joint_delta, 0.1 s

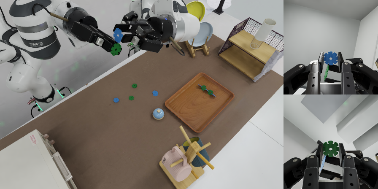R joints 44 -28 -16 -117 -105 153 -128, 559 -202 636, 100 6 6, 0 71 -71, 32. L joints -48 24 8 -63 -122 124 90, 570 -175 672, 4 -91 41, -97 6 22, 32. Camera 877 -376 957, -42 36 -83, 65 76 -1

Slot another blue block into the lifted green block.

R500500500500500500500468 L500495499489498497503469
